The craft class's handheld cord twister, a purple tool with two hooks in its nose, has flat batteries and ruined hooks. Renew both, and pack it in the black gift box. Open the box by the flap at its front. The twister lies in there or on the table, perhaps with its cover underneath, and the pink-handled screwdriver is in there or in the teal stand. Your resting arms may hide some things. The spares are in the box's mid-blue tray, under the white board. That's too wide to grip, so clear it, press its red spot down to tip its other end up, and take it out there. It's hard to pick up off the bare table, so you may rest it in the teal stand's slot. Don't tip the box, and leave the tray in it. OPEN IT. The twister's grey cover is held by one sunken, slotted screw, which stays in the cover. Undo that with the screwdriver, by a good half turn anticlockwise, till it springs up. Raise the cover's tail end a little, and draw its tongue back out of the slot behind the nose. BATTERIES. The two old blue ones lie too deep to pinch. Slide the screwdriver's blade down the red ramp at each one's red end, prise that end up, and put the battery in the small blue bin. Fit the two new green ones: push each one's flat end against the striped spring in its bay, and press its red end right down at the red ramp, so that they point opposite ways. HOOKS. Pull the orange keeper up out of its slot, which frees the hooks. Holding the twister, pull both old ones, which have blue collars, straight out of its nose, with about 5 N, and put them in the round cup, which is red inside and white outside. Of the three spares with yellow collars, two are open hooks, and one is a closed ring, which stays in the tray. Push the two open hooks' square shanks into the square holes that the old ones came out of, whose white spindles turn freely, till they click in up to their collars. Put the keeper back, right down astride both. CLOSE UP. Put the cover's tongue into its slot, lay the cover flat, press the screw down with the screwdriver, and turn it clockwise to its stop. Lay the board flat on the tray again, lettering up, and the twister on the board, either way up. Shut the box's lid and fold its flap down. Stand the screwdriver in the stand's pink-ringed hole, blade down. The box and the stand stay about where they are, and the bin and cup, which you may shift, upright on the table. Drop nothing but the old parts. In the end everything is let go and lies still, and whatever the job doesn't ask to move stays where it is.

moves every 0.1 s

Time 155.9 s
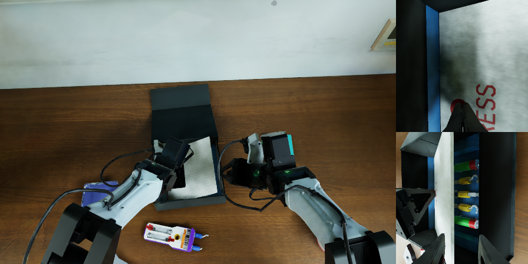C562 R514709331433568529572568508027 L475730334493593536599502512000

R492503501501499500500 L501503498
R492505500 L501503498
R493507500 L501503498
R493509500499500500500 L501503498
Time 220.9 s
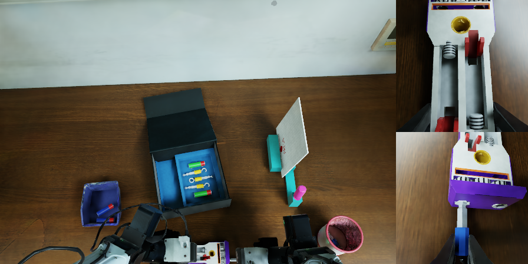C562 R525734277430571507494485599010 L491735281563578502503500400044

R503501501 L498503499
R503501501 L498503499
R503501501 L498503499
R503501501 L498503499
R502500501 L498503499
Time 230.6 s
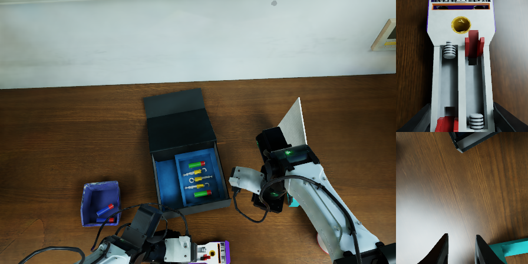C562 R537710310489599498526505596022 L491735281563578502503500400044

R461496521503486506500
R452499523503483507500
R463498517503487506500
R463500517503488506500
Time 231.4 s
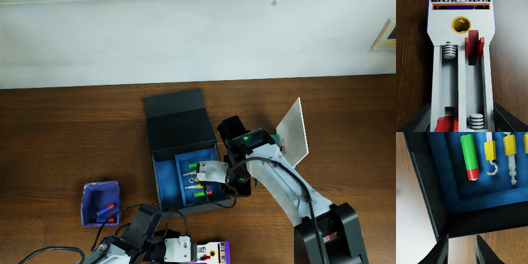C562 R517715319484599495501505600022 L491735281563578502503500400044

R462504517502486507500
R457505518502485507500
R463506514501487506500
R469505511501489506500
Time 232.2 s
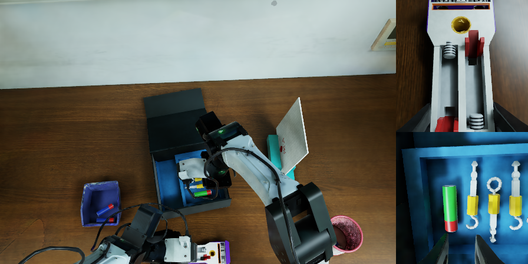C562 R504722325480598492483505598022 L491735281563578502503500400044

R483501506502496505500
R486502505502497504500
R488504503501497503500
R489507501500497503500
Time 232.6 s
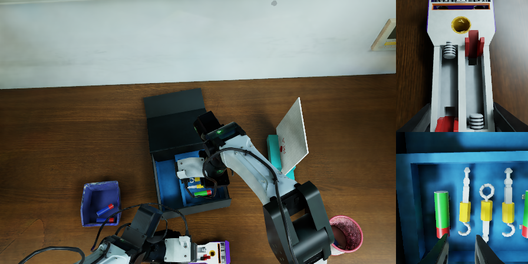C562 R502723327479598494482502598022 L491735281563578502503500400044

R490508500499497503500
R491506498499497502500
R492505497499498502500
R492503497499498502500
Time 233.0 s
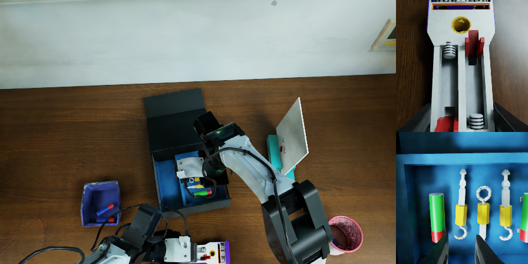C562 R502724327478597494481501598022 L491735281563578502503500400044

R492503496499498502500
R493503496498498502500
R493503495498498502500
R494503496498498502500
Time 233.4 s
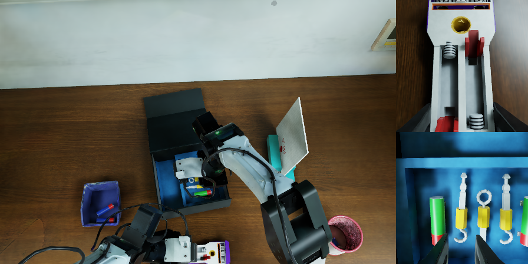C562 R501724327478597494480502598022 L491735281563578502503500400044

R496503497
R497502499
hold
hold
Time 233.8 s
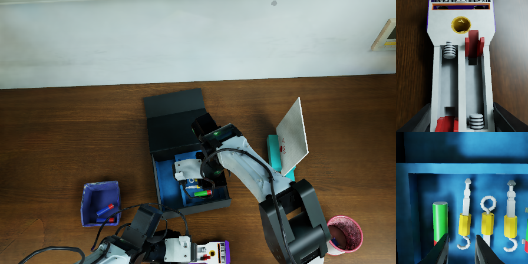C562 R500725326477597492479503598022 L491735281563578502503500400044

hold
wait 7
R500502502501502500500
R499504502
R500507501500504500500
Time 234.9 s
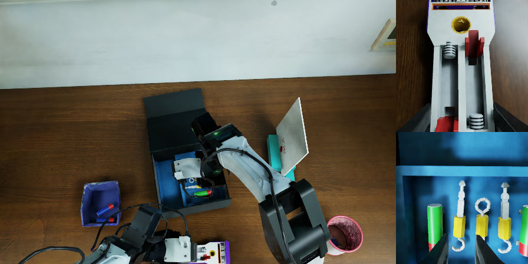C562 R499725327475597494479501598022 L491735281563578502503500400044

R501511498499505499500
R502513496498506498500
R504512494496505498500
R505510494497504497500
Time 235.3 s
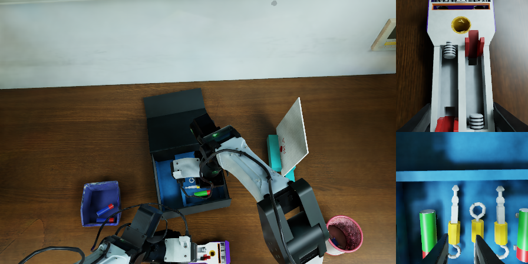C562 R498726328475597495482500598022 L491735281563578502503500400044

R505507495497503498500
R505506495498503498500
R505506495498503498500
R505506495498503498500
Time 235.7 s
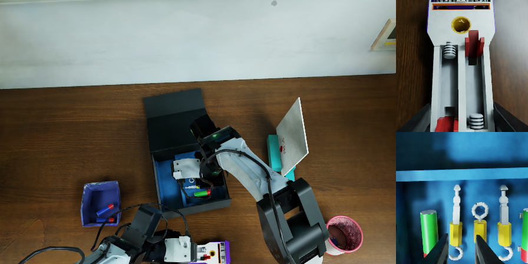C562 R498727327475597494483501599022 L491735281563578502503500400044

R504504496498502498500
R503502498
R502501499
R502501499
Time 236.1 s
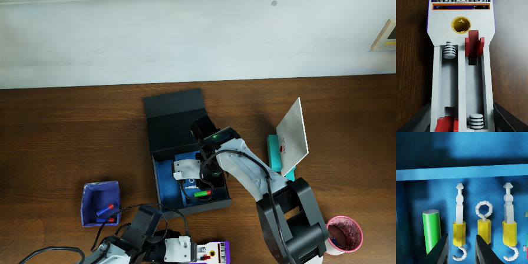C562 R499728327476597494484502599022 L491735281563578502503500400044

R502501499
hold
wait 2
R501503500
R501506500
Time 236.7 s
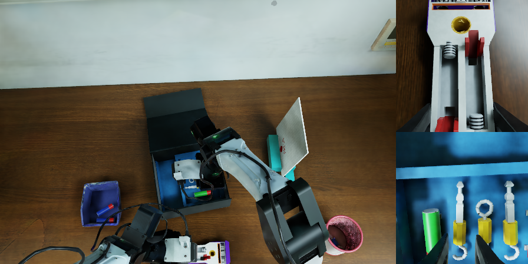C562 R499728327476597494485502599022 L491735281563578502503500400044

R501507499
R501508500
R500508502
R500507503
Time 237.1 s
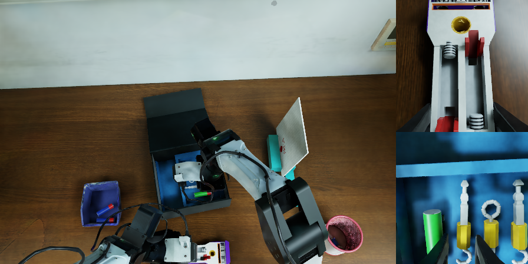C562 R500730326477597493485503599022 L491735281563578502503500400044

R500505502
R500503502
R500503502
R500503502
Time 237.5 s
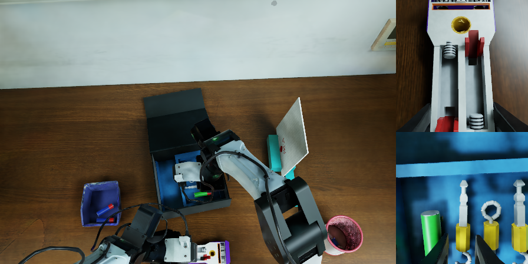C562 R499731326477597493485503599022 L491735281563578502503500400044

R500502502
R500502502
R501500501
R501500501
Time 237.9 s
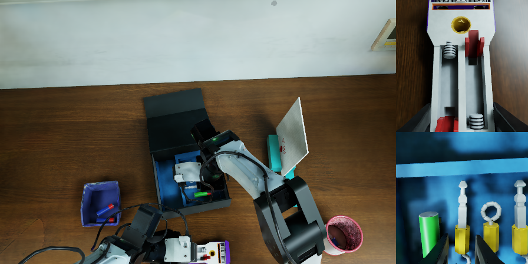C562 R499731326477597493485503599022 L491735281563578502503500400044

R500500501501500501479
R500500500501499501479
R501500498499499500491
R501500498499499500491
R500500498500499500491
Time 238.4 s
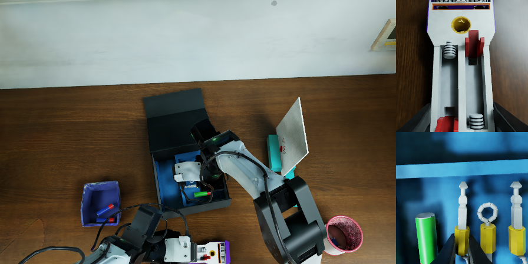C562 R499731327476597494484502599010 L491735281563578502503500400044

R497491503502500501491
R495482508504500503491
R496458507505500503491
R496433507505500503491
R498418505505500503491
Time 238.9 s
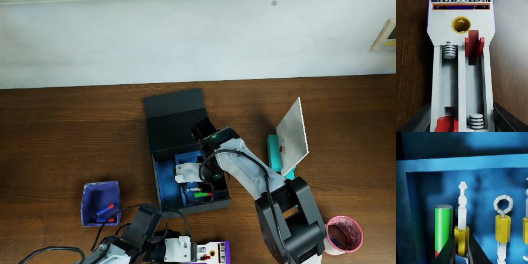C562 R501726324480597488484509598010 L491735281563578502503500400044

R494427513509500506491
R497431508508500505491
R506447493502501503491
R514456483499502502491
